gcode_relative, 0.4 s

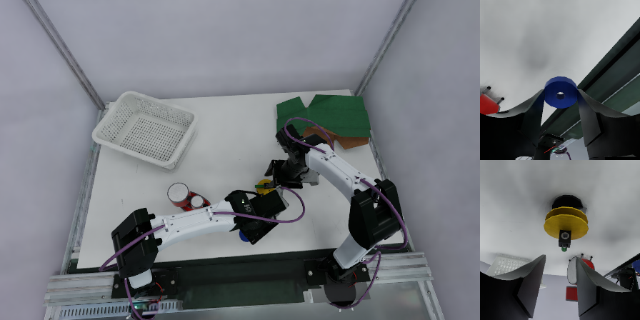R 293 -115 102, 1 22 -97, -100 5 0, 46. L 132 -35 86, 15 -24 -96, -83 -55 0, 49. Camera -85 13 959, 48 -3 -88, -6 -100 0

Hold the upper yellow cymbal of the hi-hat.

T1 G91 G1 X0.0 Y0.0 Z0.0 A0.0 B0.0 C0.0 S44.8
T2 G91 G1 X-1.2 Y-40.1 Z-23.7 A0.1 B0.2 C-2.6 S5.8
